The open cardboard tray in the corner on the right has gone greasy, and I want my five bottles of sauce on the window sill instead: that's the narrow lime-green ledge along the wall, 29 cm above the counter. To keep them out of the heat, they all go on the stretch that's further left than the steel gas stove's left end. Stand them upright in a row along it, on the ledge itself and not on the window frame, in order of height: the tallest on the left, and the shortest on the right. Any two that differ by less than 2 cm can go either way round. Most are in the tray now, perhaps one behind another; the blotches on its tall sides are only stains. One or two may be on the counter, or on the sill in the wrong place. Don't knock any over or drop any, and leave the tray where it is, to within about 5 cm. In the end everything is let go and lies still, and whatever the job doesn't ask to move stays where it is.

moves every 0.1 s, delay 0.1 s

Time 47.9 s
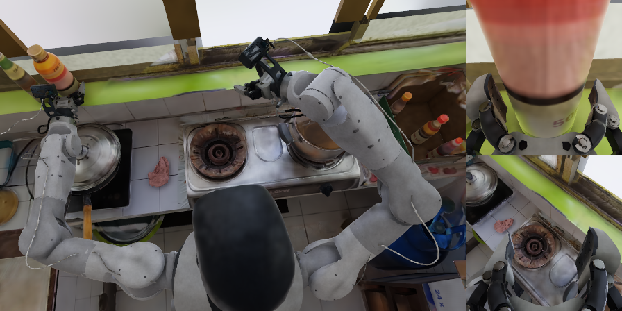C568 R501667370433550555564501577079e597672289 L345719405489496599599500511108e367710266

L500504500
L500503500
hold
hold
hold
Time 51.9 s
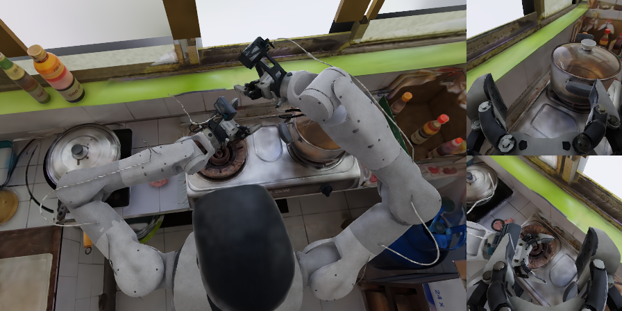C568 R501667370433550555564501577079e597672289 L510710369579500561561501421108e388702300

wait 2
R502499504500501501500e501502501
R511497515501503503500e504508505
R524495531501507507500e508517510
R541496547501512511500e512527514
R558501560501516513500e515536515
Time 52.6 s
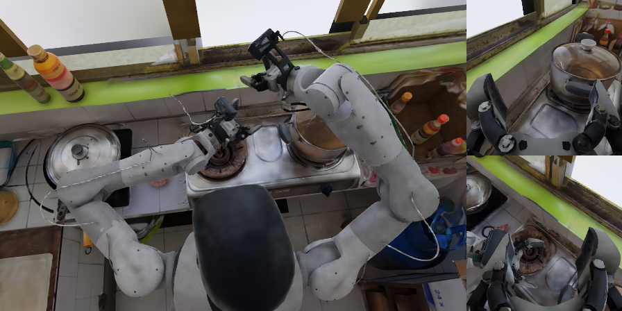C568 R508666379435545561569503572079e599677291 L510710368579500561561501421108e388702300

R578510569500521515500e517543514
R601524575499526515500e519548511
R623541574498530514500e520552506
R644560566496534512500e520553500
R589543535496520507500e512532498
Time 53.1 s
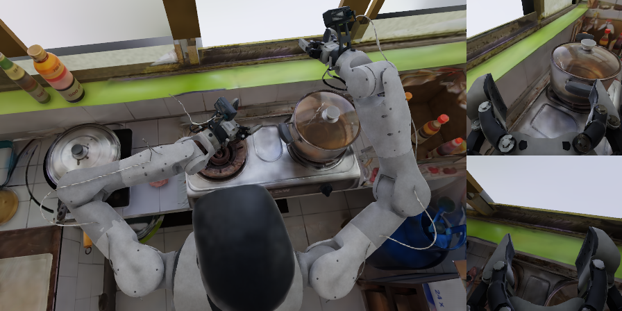C568 R560677414461531587592520535079e608698296 L510710368579500561561501421108e388702300

R597552523495522505500e512531494
R639571517494532502500e515539488
R610561509493524503500e513529489
R604561493494523501500e511526486
R633573477493531496500e514530481
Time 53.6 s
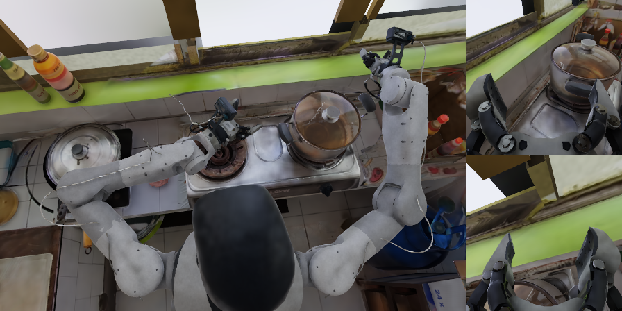C568 R616706423500538593596526490079e614715292 L510710368579500561561501421108e388702300

R604561477492523498500e511521483
R590552466493520497500e509517484
R607555450492525493500e510519480
R623562432489529492500e512517475
R594543437491522493500e509511480
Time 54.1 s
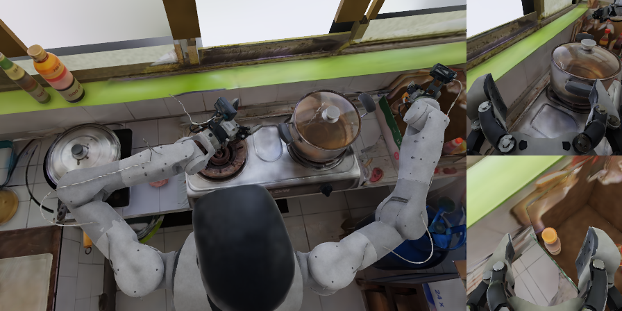C568 R675737402545548576582512444079e619726283 L510710368579500561561501421108e388702300

R564528451493515494500e506508486
R538515469496510496500e503504491
R514506488499504499500e501501497
R503500497
R502499498
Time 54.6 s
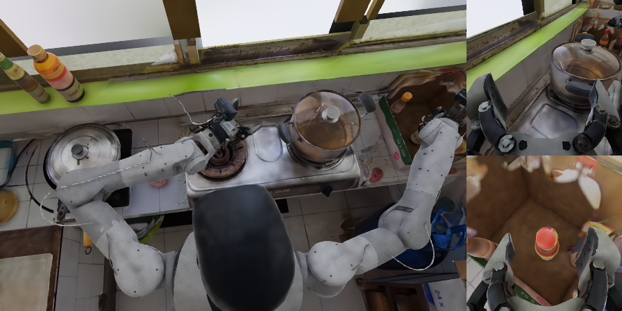C568 R698747385562550561570501429079e622729278 L510710368579500561561501421108e388702300

R502499499
R501499500
R501498500
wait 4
R502505502500500500492
R503511504500500500492
R504515504499500500495
R504516504
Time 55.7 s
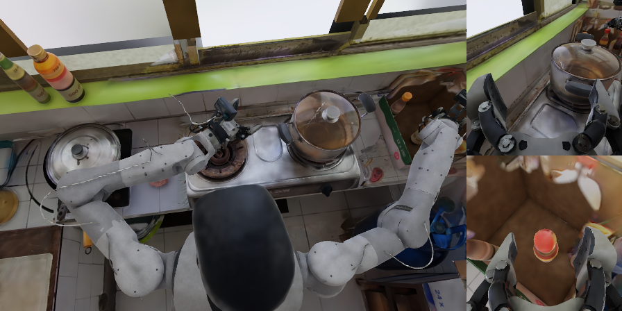C568 R699749386562549561570501429072e621729279 L510710368579500561561501421108e388702300

R504514504
R503513504
R503513503
R503512503
R503511503
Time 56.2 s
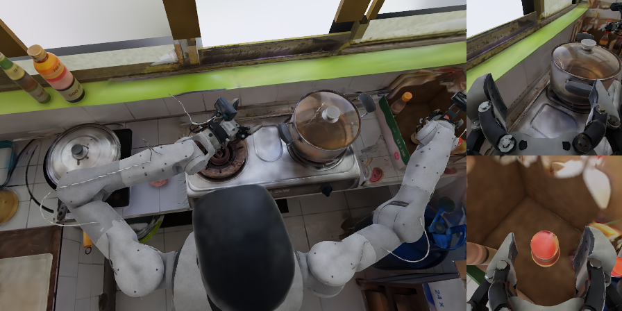C568 R701756388562550561570500429072e619730283 L510710368579500561561501421108e388702300

R502509503
R502509502
R502508502
R501506501
R500502501500500500460
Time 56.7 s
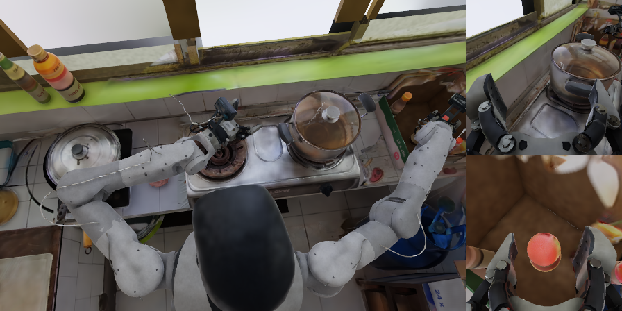C568 R702760389562550561570500429072e617731285 L510710368579500561561501421108e388702300

R500501501500500500460
R499501501500500500460
R499500500500500500461
R500500500500500500466
R501500499500500500466
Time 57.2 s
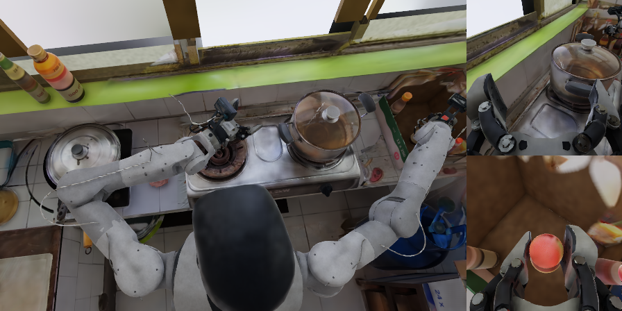C568 R702760389562550561570501429035e617731286 L510710368579500561561501421108e388702300

R501500499500500500466
R500494499
R500488500
R501483501
R500482501
R500488501
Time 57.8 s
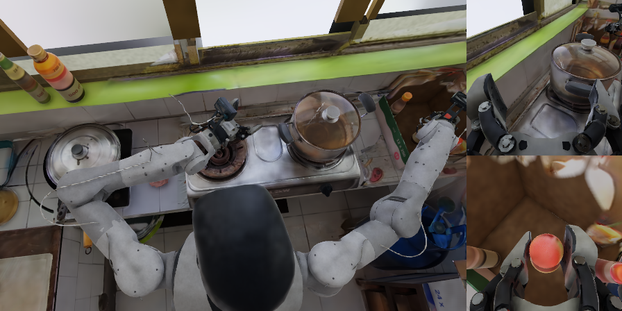C568 R702756389562550561570500429035e617730286 L510710368579500561561501421108e388702300

R500493501
R500498500
hold
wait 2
R495492504e500497501
R483472512500497501490e500491503
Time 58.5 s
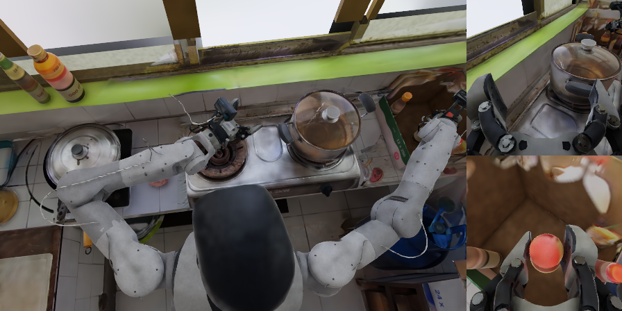C568 R702754389562550561570500428035e618728286 L510710368579500561561501421108e388702300

R466443520500494501490e500482505
R451418524502492500490e500475505
R442403519502492499490e500470504
R440399507502493498490e500467502
R442402496502494498490e500467499
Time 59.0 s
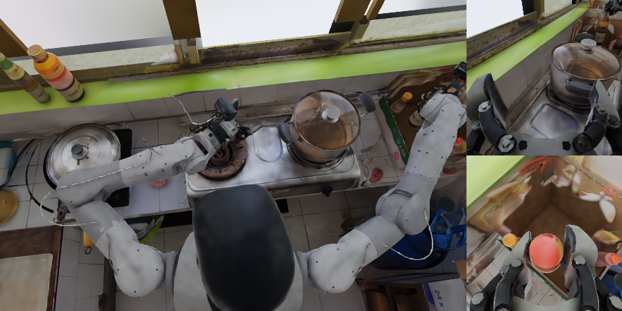C568 R682722396555553565576501435035e618718288 L510710368579500561561501421108e388702300

R450415487502495497490e500470497
R461434484502497497490e500476495
R476459488e500485496
R491482495e500493499
R498495499
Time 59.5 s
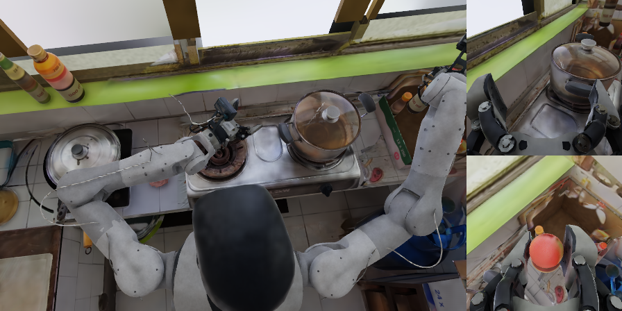C568 R662691391552550569580500440035e618706286 L510710368579500561561501421108e388702300

R499499500
R499498500
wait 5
R494498503500498500490e499499501
R479492510501493500490e498497502
R458485519503487499490e496494504
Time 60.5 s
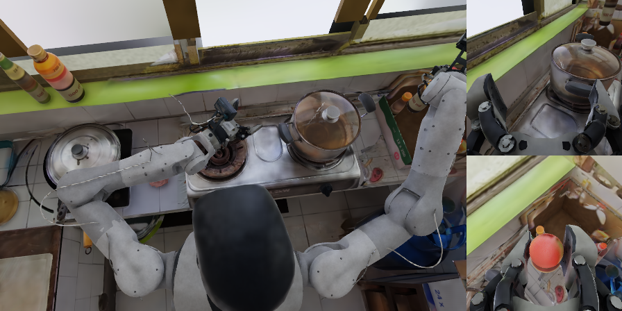C568 R660689391551550570581500442035e617705286 L510710368579500561561501421108e388702300

R437476526505482498490e494491506
R417472528505477497490e492487507
R401468525505473496490e491484508
R387468517505471496490e490482507
R377470507505469497490e489481507
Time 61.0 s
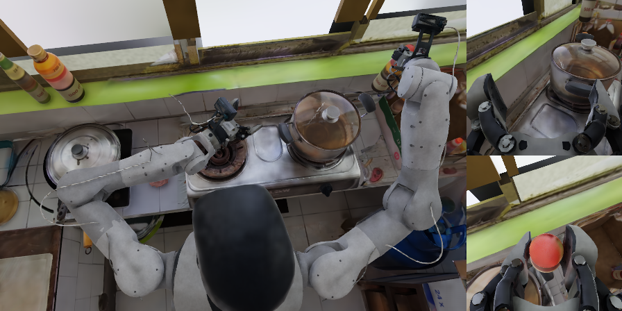C568 R620677405520543588597501478035e614700289 L510710368579500561561501421108e388702300

R370475496504467496490e488480506
R369481484503467496490e487478505
R373489471501467496490e487477503
R381497461499469497490e487478502
R393504455498472497490e487479500
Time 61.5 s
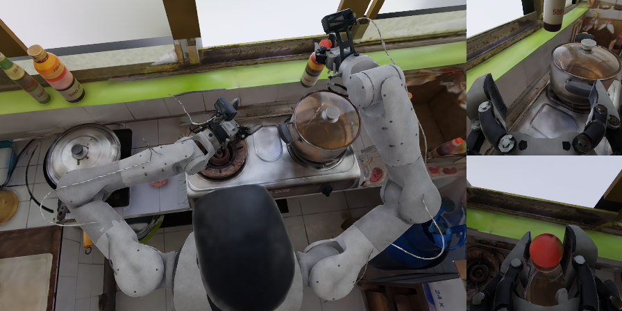C568 R552669398467540585593497537035e608689292 L510710368579500561561501421108e388702300

R406510451497474497490e488480499
R422513451496478497490e489482498
R437514455495482498490e490484498
R451513461495485498490e492487498
R467510472497490499490e494490498
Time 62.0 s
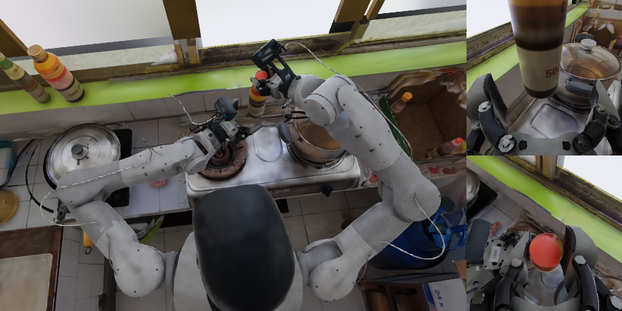C568 R508675374437548561569499572035e602681292 L510710368579500561561501421108e388702300

R482505484498495500490e497494498
R494502494e499498499
hold
hold
hold
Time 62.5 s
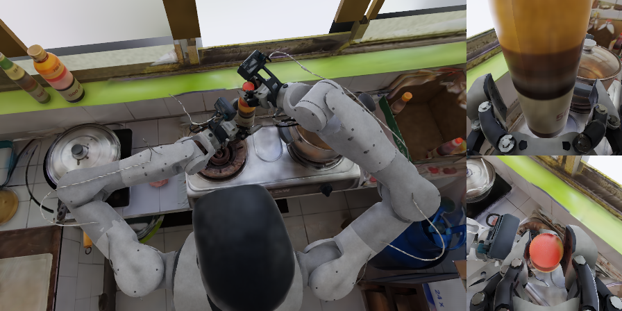C568 R501677369433550555564501577035e601678291 L510710368579500561561501421108e388702300

hold
L500500500500500500460
L500500500500500500460
L500500500500500500460
L500500500500500500460
L500500500500500500460
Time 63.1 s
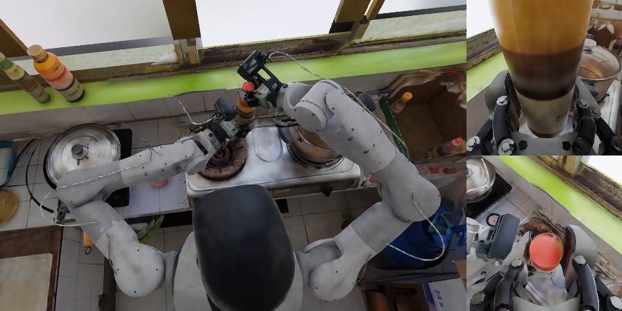C568 R501677369433550555564501577035e601678291 L510710368579500561561501421059e388702300

L500500500500500500460
L500500500500500500460
L500500500500500500460
R500500500500500500540
R500500500500500500540
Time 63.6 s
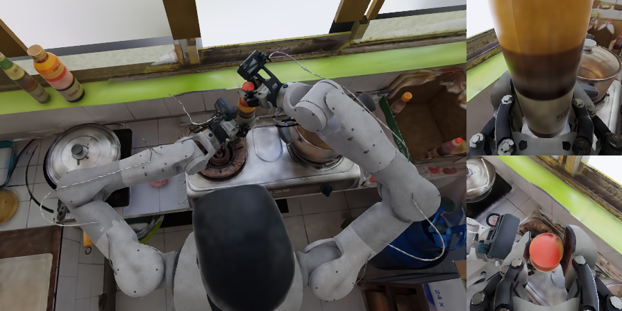C568 R501677369433550555564501577035e601678291 L510710368579500561561501421053e388702300

R500500500500500500534
R500501500500499500514
hold
hold
hold
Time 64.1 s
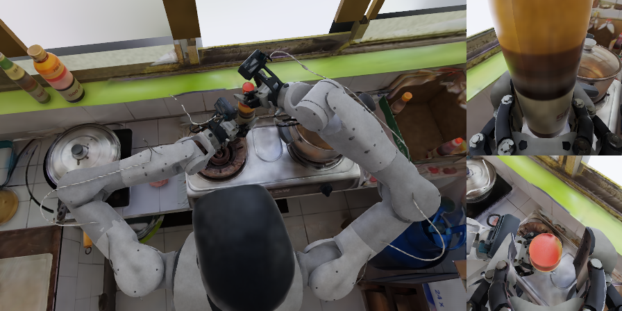C568 R501677369433550555564501577073e601678291 L510710369579500561561501421053e388703300

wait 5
L496497503e499502499
L487493514500496498490e496507497
L470489531501491496490e493514494
L453487544502487494490e489521489
L433488554502483494490e487525485
L414492559501479495490e485527481
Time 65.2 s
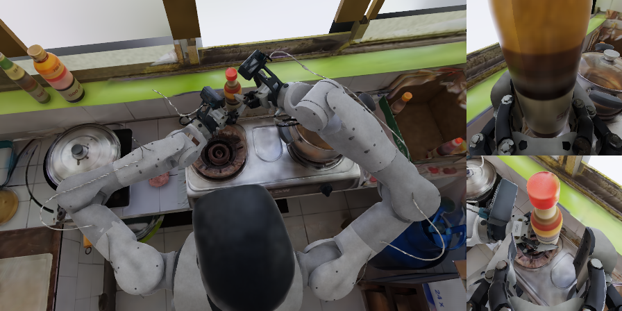C568 R501677369433550555563501577073e601678291 L497705382570494571571498429053e385709297

L395497560500475495490e484527477
L379504555499473496490e484526473
L366512546498472498490e484523470
L359517534497472500490e485519469
L361519520497473502490e487514469
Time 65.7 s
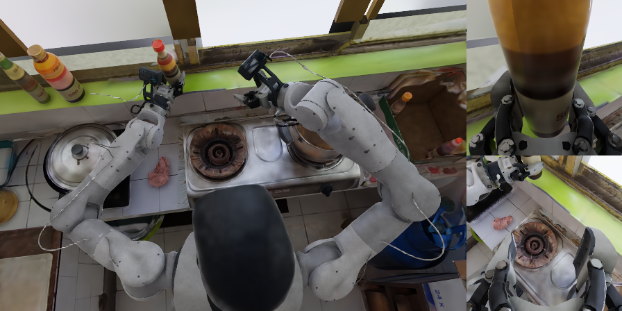C568 R501677369433550555563501577073e601678291 L439706409532492594594494467053e377721285

L369518507496475503490e488510471
L383517497496478503490e490506474
L403512491497481503490e492503478
L429510490497486503490e494501484
L458505492498492502490e497500490
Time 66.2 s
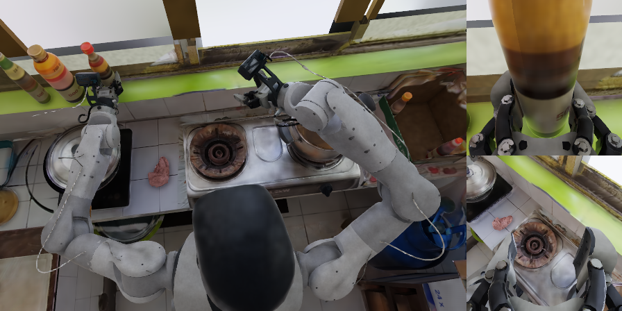C568 R501677369433550555563501577073e601678291 L384713412496498600600499504053e371725272

L483502496499497501490e499500496
L497501499
hold
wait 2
L500503500
L500504500
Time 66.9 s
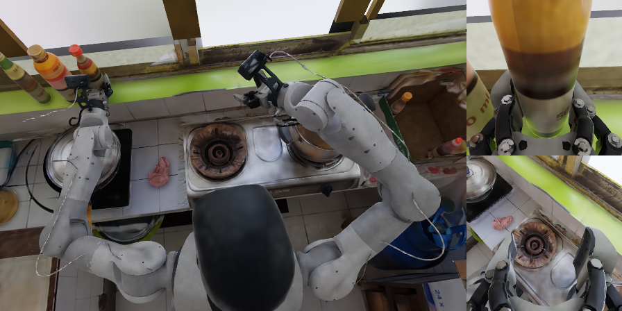C568 R501677369433550555563501577073e601678291 L374715410489499599599500511053e371725270

L500505500
L500505501
L500505501
L500505500
L500506500
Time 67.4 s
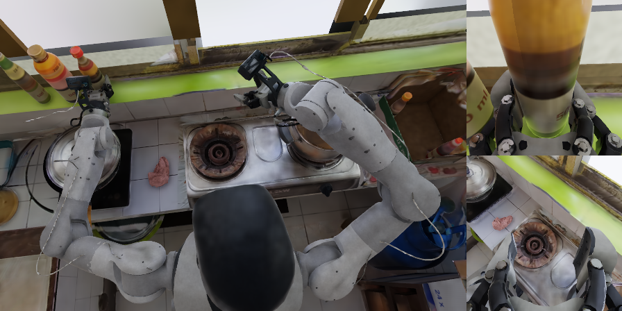C568 R501677369433550555563501577073e601678291 L374716410489499599599500511053e371726270

L500506500
L500505500
L500505500
L500505500
L500506500
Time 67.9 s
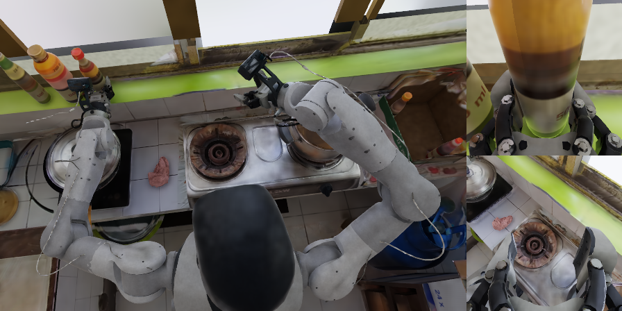C568 R501677369433550555563501577073e601678291 L374718410489499599599501511053e371726270

L500506500
L501504501500500500540
L501502501500500500540
L500502500500500500537
L500503500500500500518
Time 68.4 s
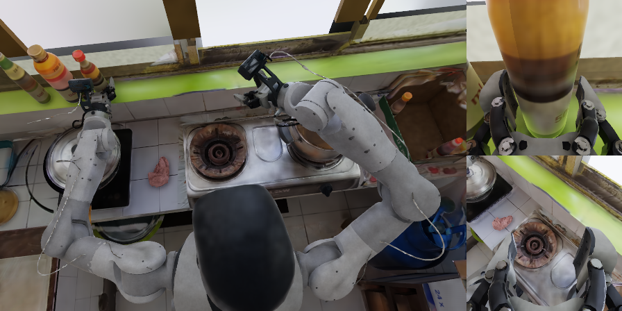C568 R501677369433550555563501577073e601678291 L374719410489498599599501511084e371727270

L500503500499500500505
L500503500
hold
hold
hold
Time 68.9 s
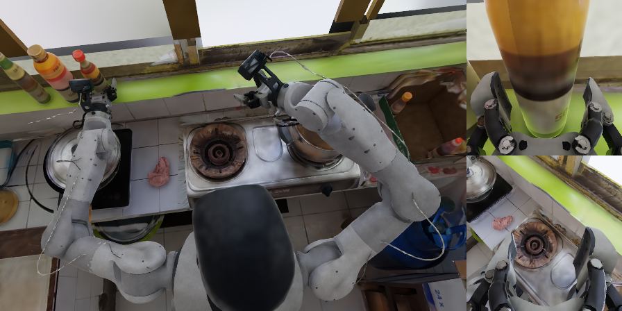C568 R501677369433550555563501577073e601678291 L374720410489499599599501511095e371727270

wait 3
L502493497e498494498
L508479489501498500500e492479492
L513469476501495501500e488463484
L511476462498493501500e487455474
L502492453494490500500e490457467
L495505453493489499500e494466467
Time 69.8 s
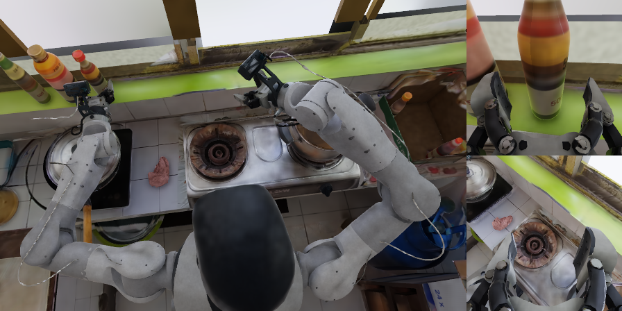C568 R501677369433550555563501577073e601678291 L375711398478502598598499522095e367713262

L496507466495493499500e497479476
L500504485497498500500e499492489
L502500497
L502499500
hold
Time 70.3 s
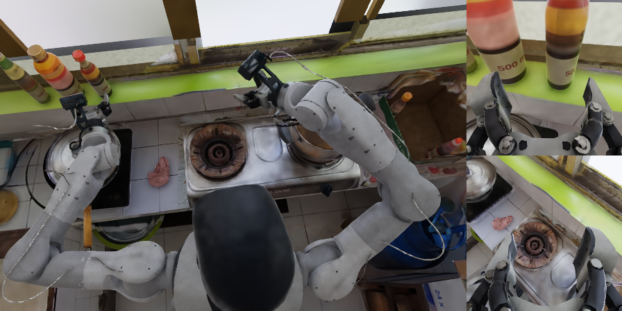C568 R501677369433550555563501577073e601678291 L372713387469508595595500531095e365705254

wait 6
L509502504501502499500e500502504
L534504513502508497500e501507513
L571506523502517494500e503511525
L607503527504526492500e506512538
L637495523505533493500e511508548
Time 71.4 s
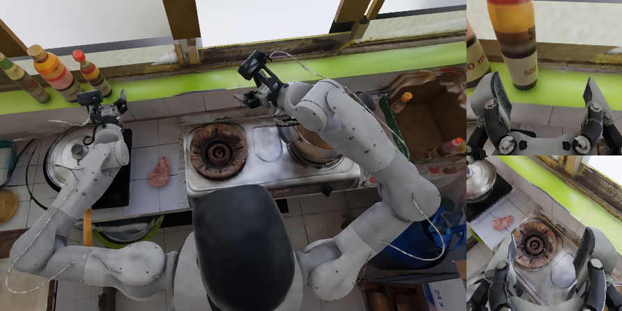C568 R501677369433550555563501577073e601678291 L393715393487506599599493514095e367707261

L657488510505537495500e517500555
L667482491506539497500e524490559
L664483471506539501500e529479557
L649489456505537504500e533470550
L624497448505533507500e534465541
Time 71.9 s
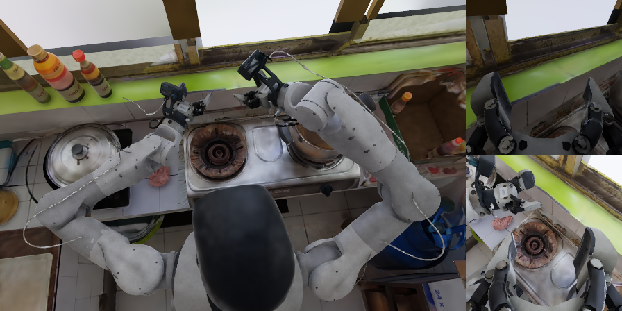C568 R501677369433550555563501577073e601678291 L466709391546497589588488454095e376705286

L595504449504527508500e532465530
L565508459502519508500e526470519
L535507476502510506500e516481510
L512503491501504502500e507492504
L502501499
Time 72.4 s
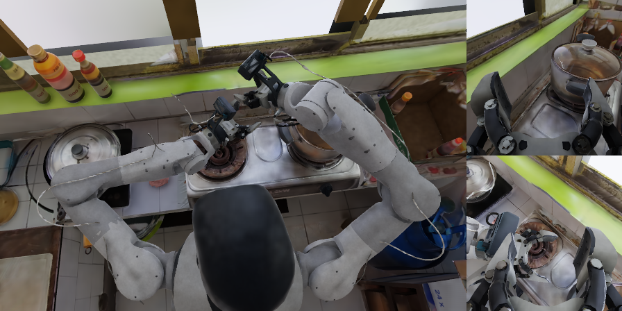C568 R501677369433550555563501577073e601678291 L510710369579500561561500421095e390691300

hold
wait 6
R505498506501502501500e502502500
R522494524504505503500e507509501
R548490548507510506500e515520501
R576492566509516508500e521529500
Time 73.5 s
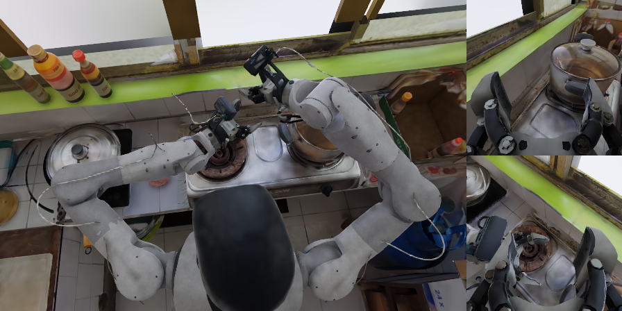C568 R504675373434547558566499575073e602680291 L510710368580500561561500420095e390690300

R602501575510521508500e525536496
R625514574510524506500e527540492
R644530566508526502500e527541487
R653544551506527498500e525539483
R653553532504527496500e522536479
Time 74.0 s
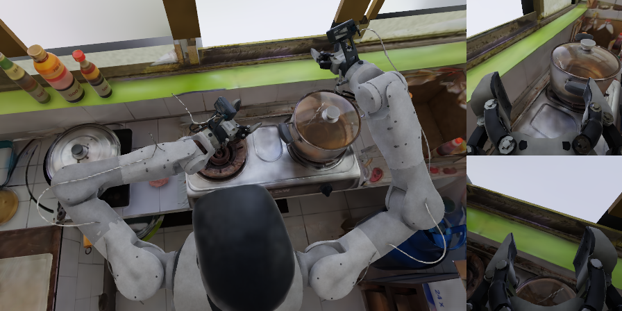C568 R570680410463527589591491540073e615699287 L510710369580500561561500420095e390690300

R642556513501524494500e519531478
R621552499498520492500e514524479
R591541492498515493500e510517483
R553525492499509496500e506510489
R519510496499503499500e502504496
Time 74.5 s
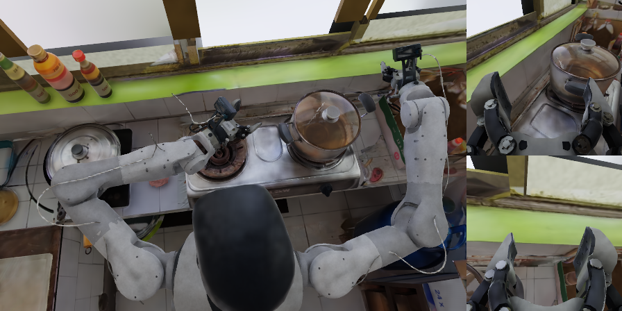C568 R631704413501528596598479505073e623712278 L510710369580500561561500420095e390690300

hold
hold
hold
hold
R507512505500503503500e499502503
R530543514499511511500e497507508
